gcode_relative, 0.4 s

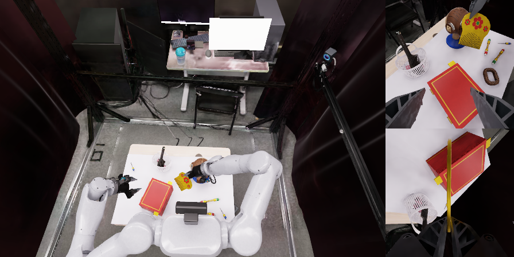R 360 56 275, 1 76 -65, -64 50 58, 3. L 270 319 333, 37 -55 -75, -82 -57 0, 58. Camera -105 -16 1518, 54 3 -84, 4 -100 -1

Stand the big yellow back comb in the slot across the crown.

T1 G91 G1 X14.8 Y-18.2 Z19.5 A-11.7 B-5.2 C11.1 S0.0
T2 G91 G1 X0.0 Y0.0 Z0.0 A0.0 B0.0 C0.0 S57.9
